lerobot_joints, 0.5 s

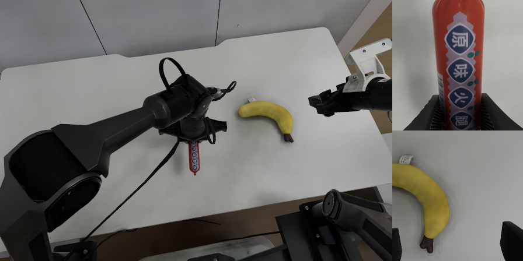R joints -29 61 -38 31 47 -59, 256 -348 211, 53 13 -84, 23 -97 0, 73. L joints -52 121 -89 3 62 -47, 251 -26 90, 0 0 -100, -13 -99 0, 26. Camera 13 10 711, 38 -7 -92, -18 -98 0
{"right_j1.pos": -29.4, "right_j2.pos": 60.8, "right_j3.pos": -38.0, "right_j4.pos": 30.8, "right_j5.pos": 46.7, "right_j6.pos": -59.0, "right_grip.pos": 73, "left_j1.pos": -52.3, "left_j2.pos": 120.6, "left_j3.pos": -89.3, "left_j4.pos": 2.7, "left_j5.pos": 62.0, "left_j6.pos": -47.4, "left_grip.pos": 26}

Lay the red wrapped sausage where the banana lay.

{"right_j1.pos": -42.1, "right_j2.pos": 48.7, "right_j3.pos": -29.9, "right_j4.pos": 42.1, "right_j5.pos": 44.4, "right_j6.pos": -62.5, "right_grip.pos": 74, "left_j1.pos": -61.6, "left_j2.pos": 142.1, "left_j3.pos": -116.7, "left_j4.pos": 3.0, "left_j5.pos": 69.9, "left_j6.pos": -46.6, "left_grip.pos": 18}
